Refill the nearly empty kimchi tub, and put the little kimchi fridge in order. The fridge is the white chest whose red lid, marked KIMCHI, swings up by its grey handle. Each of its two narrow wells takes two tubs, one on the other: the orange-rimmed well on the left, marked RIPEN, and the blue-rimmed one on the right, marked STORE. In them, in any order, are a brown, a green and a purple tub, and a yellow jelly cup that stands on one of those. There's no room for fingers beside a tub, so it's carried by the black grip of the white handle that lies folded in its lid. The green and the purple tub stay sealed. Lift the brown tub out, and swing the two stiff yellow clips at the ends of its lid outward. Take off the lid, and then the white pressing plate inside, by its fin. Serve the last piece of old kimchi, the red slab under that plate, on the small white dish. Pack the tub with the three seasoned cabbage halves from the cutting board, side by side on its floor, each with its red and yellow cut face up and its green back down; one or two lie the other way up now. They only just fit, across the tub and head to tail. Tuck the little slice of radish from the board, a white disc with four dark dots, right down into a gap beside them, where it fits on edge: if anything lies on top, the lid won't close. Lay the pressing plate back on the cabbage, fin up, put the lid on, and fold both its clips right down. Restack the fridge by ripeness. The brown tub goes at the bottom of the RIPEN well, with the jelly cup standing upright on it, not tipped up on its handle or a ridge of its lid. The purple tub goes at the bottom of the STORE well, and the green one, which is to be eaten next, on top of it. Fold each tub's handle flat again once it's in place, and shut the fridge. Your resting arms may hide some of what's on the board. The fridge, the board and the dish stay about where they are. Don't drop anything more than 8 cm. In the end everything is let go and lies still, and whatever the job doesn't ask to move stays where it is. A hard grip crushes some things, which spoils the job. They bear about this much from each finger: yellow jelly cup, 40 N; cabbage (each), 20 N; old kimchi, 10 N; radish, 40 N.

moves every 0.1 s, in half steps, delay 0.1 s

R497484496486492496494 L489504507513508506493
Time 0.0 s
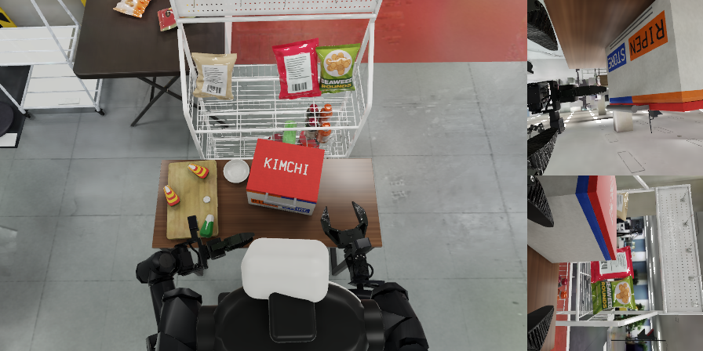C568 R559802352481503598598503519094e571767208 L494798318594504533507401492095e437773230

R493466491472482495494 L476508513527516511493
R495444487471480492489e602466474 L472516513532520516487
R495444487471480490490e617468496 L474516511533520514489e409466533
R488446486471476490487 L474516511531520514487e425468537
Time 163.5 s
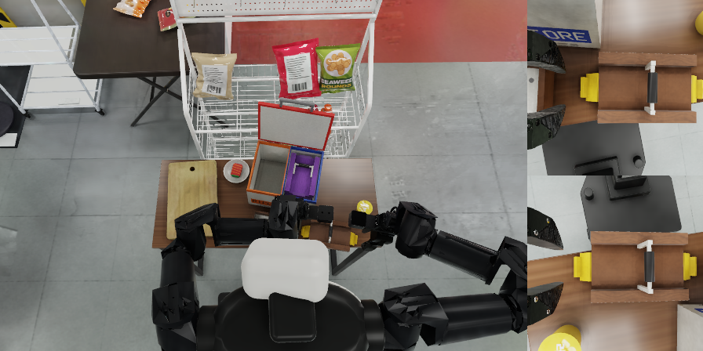C568 R582820318483598503516500599044e640711265 L526819327517599498484500401045e447749301

Le497508494
hold
hold
hold
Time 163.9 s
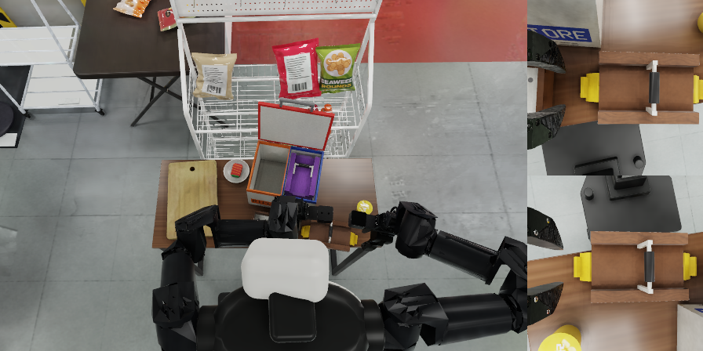C568 R582820318483598503516500599044e640711265 L526820327517599498484500401045e448750300

hold
R492512503 L514510502500500498500
R487524505 L524516503
R488528501 L524518499498502498500
R494526497 L516516498
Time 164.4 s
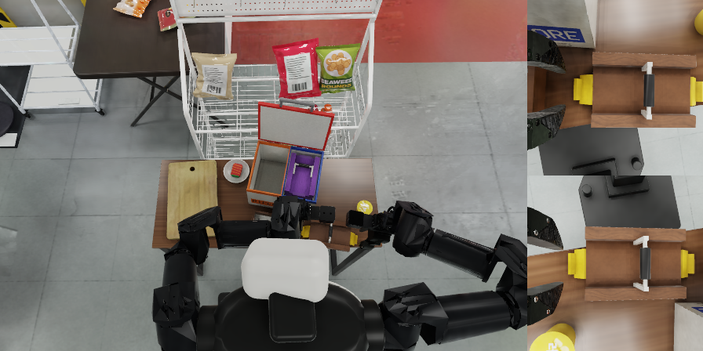C568 R580822319483598504516499599044e639713267 L529822328518598498484500401045e450752299

R496522498 L508516497
R497518496 L506516497
R497514496 L506512499
R499514494 L504512498
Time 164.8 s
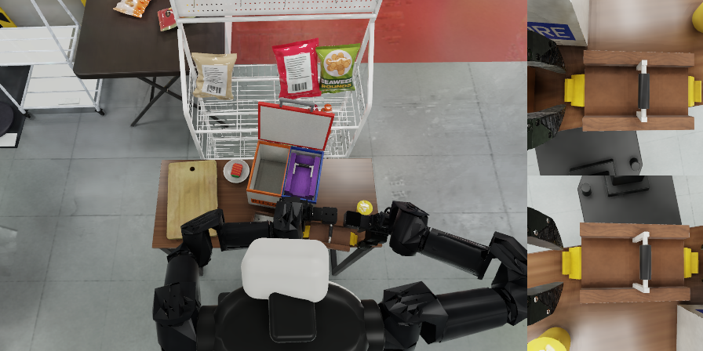C568 R579826320483598504516499599044e638715269 L531825327518598497484500401045e451753298

R498516496 L504512498
R498516496 L502514498
R498510496500502500460 L502508498500500500460e505512489
R501506494500502500460 L500502498500500500460e503510490
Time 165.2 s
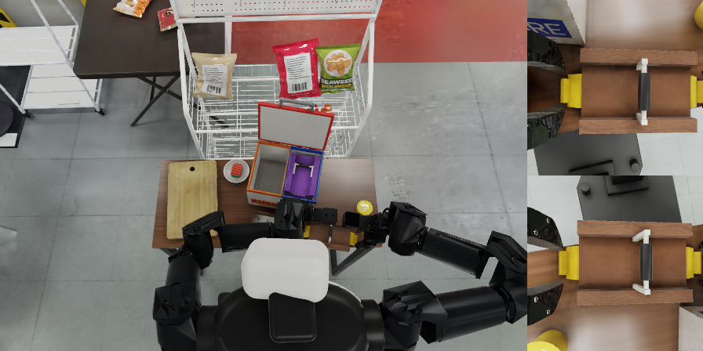C568 R579828320483598504516499599041e638716270 L532827328518598497483500401041e452754297

R501504494498500500464 L502502496500500500464
R500502496498500500469 L500502498500500500469
R498502496498500500469 L500500498500500500469
R498502496498500502469 L500500498500500500469
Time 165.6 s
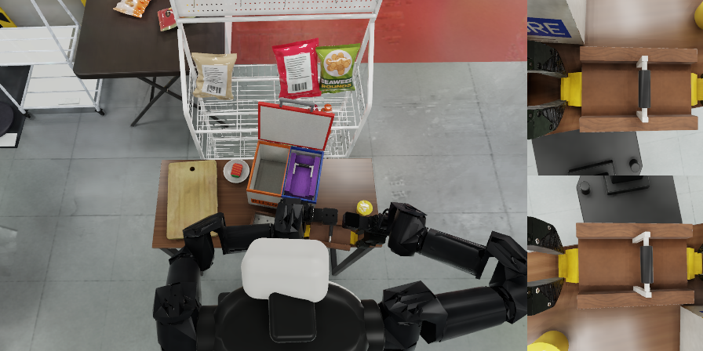C568 R579828320483598504516499599032e638716270 L532827327518598497484500401031e453755296

R498502496
R498502496
R498502496
R498502496
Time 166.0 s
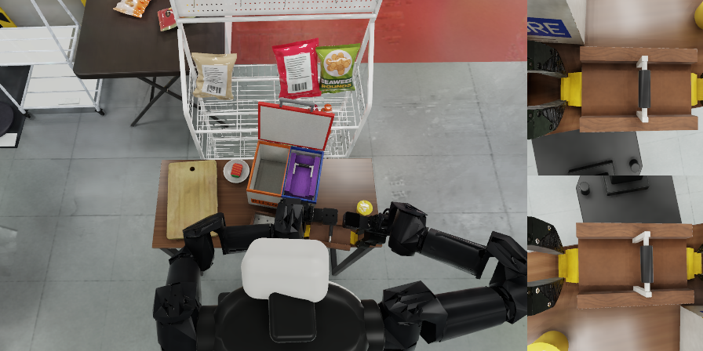C568 R579828320482598504516499599032e638716269 L532827327518598498484500401031e453755296

R500502496
R500502496
R500502496
R500502496
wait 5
R500458496 L500458500
R500416496 L500416500
R494410515 L496410518
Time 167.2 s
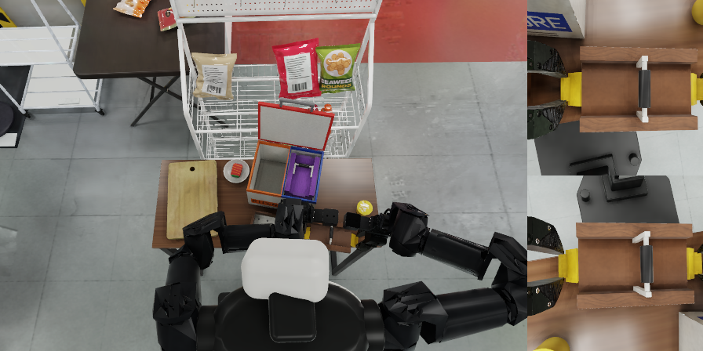C568 R579823317482598501517502599032e638714269 L532822325518598495483498401031e452753298

R486428518 L488428519
R458456515 L460460517
R436478516 L437482519
R430488516 L429492518502500500490
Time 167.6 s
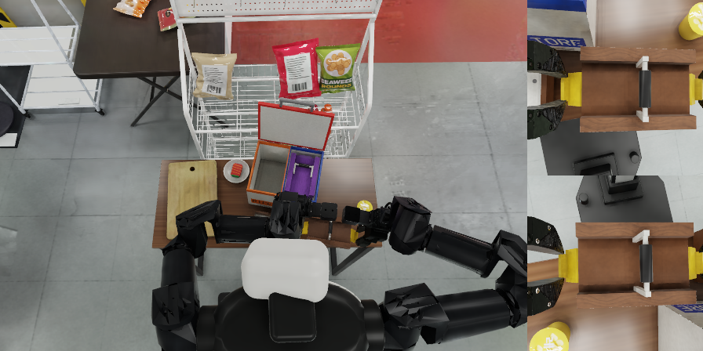C568 R574812318483598502518501598032e638712270 L527811326518598496483500402032e447747303

R430490516 L431494518
R428492515504500500490 L430496516
R430494514 L430498514
R430496516 L430498514500500500490
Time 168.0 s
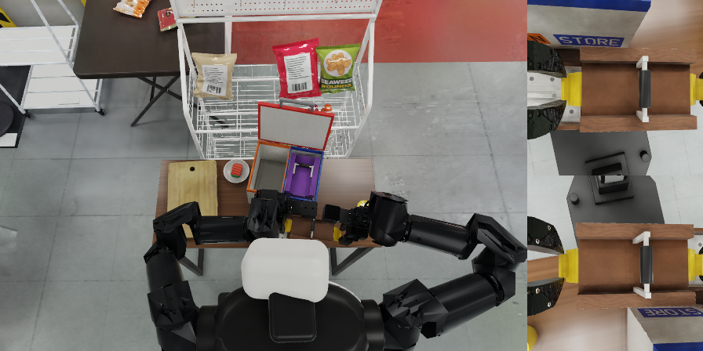C568 R560812319483598502517501598032e631719282 L513810328518598497482500402031e433746300

R428496515 L428498515
R430496516502502500490 L430498514
R430496516 L432498514
R427496517 L428498515
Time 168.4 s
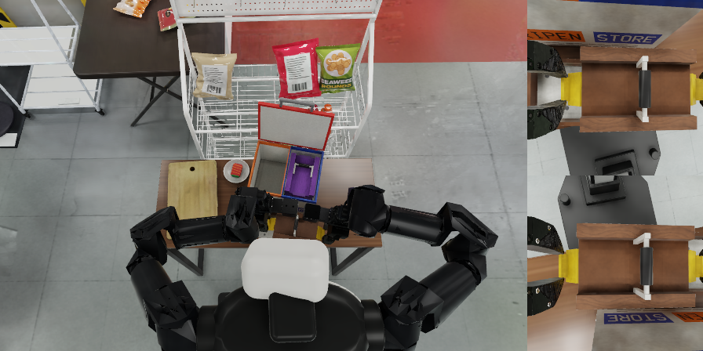C568 R545812320483599502518501598032e621728293 L498810330518598495481499402032e420744295

R433494522 L433496518
R461496520 L460498513
R468498514 L468498512
R464498512e471490527 L465498510502500500490
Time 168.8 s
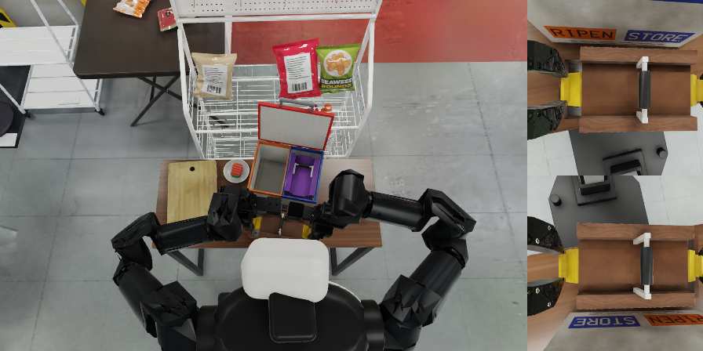C568 R534812321483598502518501598032e611730302 L487811331518598496481499402032e411743290

R464498514e470486529 L463498510
R472498515 L473498511
R478498512 L479498510
R485498510 L483498508
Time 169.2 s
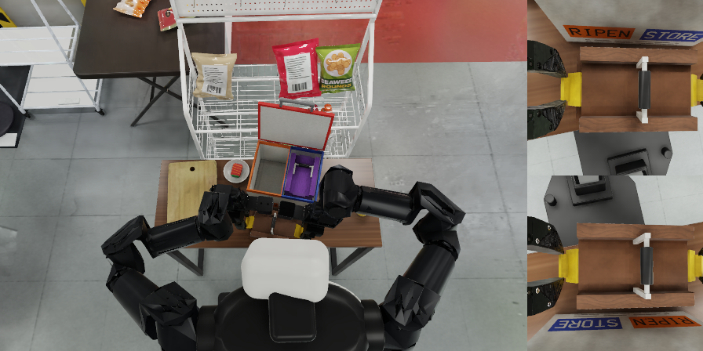C568 R528812322483598502518501598032e606728306 L481811332517598496481499402032e407741286

R491504509502502500490e496470516 L491502507e490490497
R495508507e500462514 L495508505
R499510512 L497510508
R499510512 L497510508
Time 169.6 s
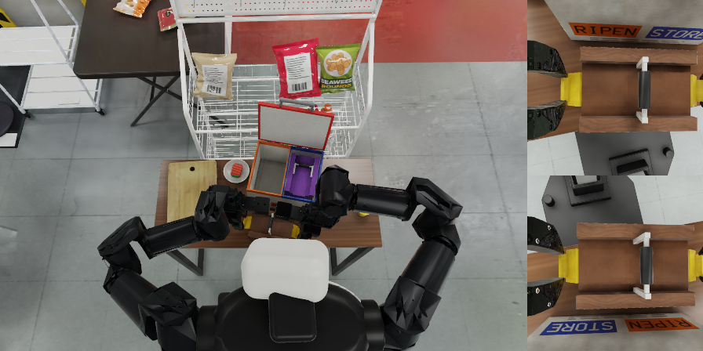C568 R526814322483598502518501598032e604725309 L479813332517598496481499402032e405741286

R497508510 L497508506
R499504508e501476508 L499504506
R499500508e501476508 L499500506
R501496512 L499498506
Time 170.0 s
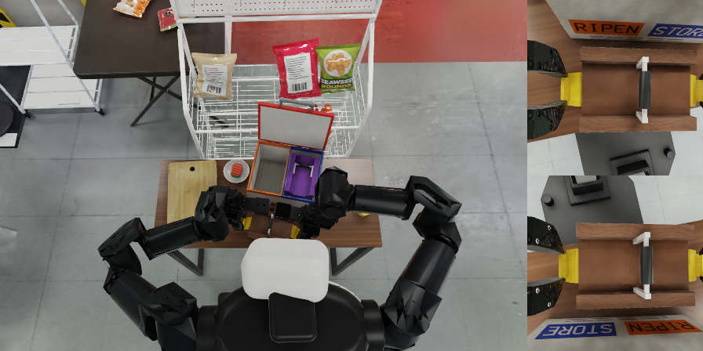C568 R526816322483598502519501598032e604724309 L479814332517598496481499402032e405741285

R501496510 L499498506
R499496510 L499498506
R499496510 L499498506
R499498508 L500498504
R499498506
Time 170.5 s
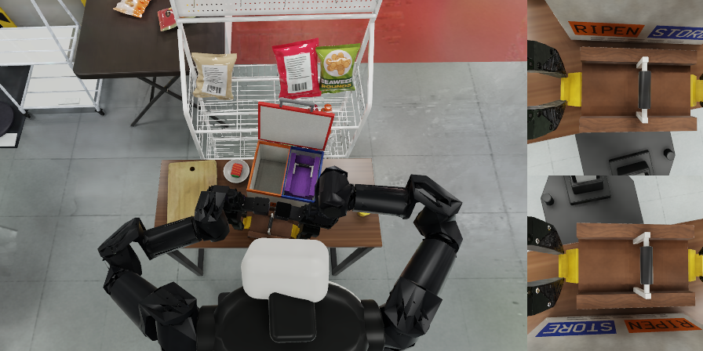C568 R526816323483598502519501598032e604723310 L479814332518598496481500402032e405741285

R500498504
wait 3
R500506500 L500506498
R500512500 L498512496
R500512496 L499512494
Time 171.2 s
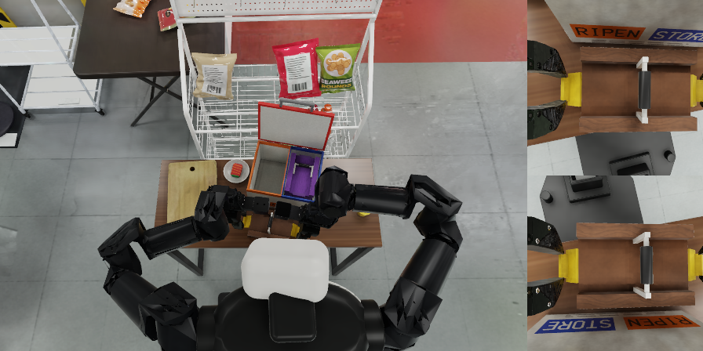C568 R526816324483598504519500598032e604722310 L479814333517598497481501402032e405741285

R500512496e499480508 L501512494
R500514498e497478510 L500514496
R504514498 L502516496
R502516496 L502516496
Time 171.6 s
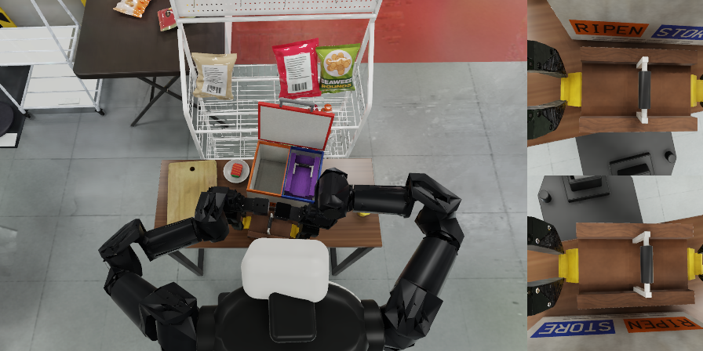C568 R525818324482598504519500598032e604720310 L479817333517598497482500402032e405742284

R502510496 L503510494
R502506496 L503504494
R502504496 L500502496
R502504496 L502502496
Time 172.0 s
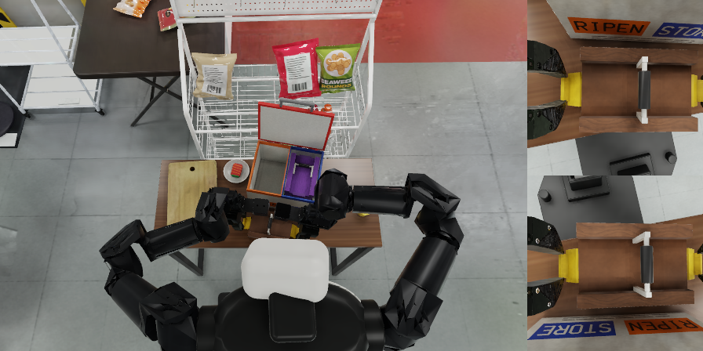C568 R526819323482598504519500598032e605721309 L479818333517598497482500402032e405743283

R502504496 L502502496
R502504496 L500502496
R500502496 L500500496
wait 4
R498504498504500517490 L502504498496502483490
R496508500506500533490 L504508497494502467490
R496508498507500539490 L504508497492498463490
R496506498507500539490 L504508497492498463490
R496506498507502539490 L504508497490498463490
